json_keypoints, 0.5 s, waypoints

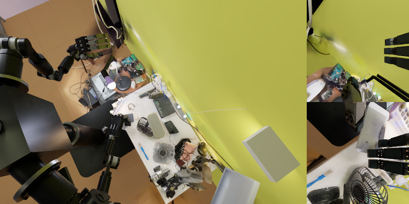R 227 -86 50, 16 -34 -93, -98 -20 -10, 38, tips -108 -58 136, -127 -132 123, -79 -123 130, -56 -142 123. L 416 444 295, 78 2 -63, 63 -1 78, 114, tips -112 42 144, -161 174 130, -136 196 129, -109 216 121. Camera 393 -329 1278, 13 22 -97, 85 -52 0
{"right": {"points": [208.0, -45.3, 161.2, 255.6, -80.0, 52.6, 198.8, -91.4, 47.0], "thumb": [-108.2, -57.8, 136.3], "index": [-127.2, -131.9, 123.1], "middle": [-78.8, -122.7, 129.7], "ring": [-56.1, -141.7, 122.9]}, "left": {"points": [322.6, 441.3, 371.1, 457.9, 443.3, 347.3, 373.3, 444.2, 243.4], "thumb": [-111.6, 41.5, 143.9], "index": [-160.6, 174.1, 130.0], "middle": [-135.8, 196.5, 129.2], "ring": [-109.5, 215.8, 121.3]}}

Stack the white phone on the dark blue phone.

{"right": {"points": [218.9, -28.9, 159.4, 271.9, -55.7, 51.3, 219.2, -76.2, 45.5], "thumb": [-108.4, -57.8, 136.3], "index": [-127.3, -132.0, 123.2], "middle": [-79.1, -123.2, 129.9], "ring": [-56.0, -141.6, 122.9]}, "left": {"points": [323.5, 440.4, 373.0, 458.9, 442.4, 349.3, 374.3, 443.5, 245.3], "thumb": [-111.6, 41.3, 144.0], "index": [-160.5, 174.0, 130.1], "middle": [-135.3, 195.8, 129.5], "ring": [-108.8, 214.9, 121.7]}}
